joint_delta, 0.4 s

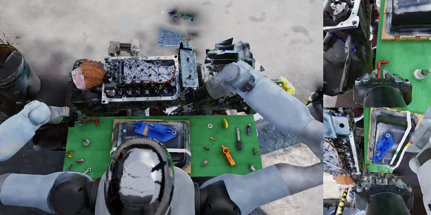R joints -104 -30 76 111 -110 12 61, 351 -71 813, -14 70 -70, -98 -20 -1, 28. L joints 124 1 -65 -103 -24 1 42, 379 354 529, 25 -41 -88, -97 -14 -21, 19. Camera -28 -38 1726, 38 1 -92, 6 -100 1

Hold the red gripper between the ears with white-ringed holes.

R498488505485502490516501 L512517509513488492477501
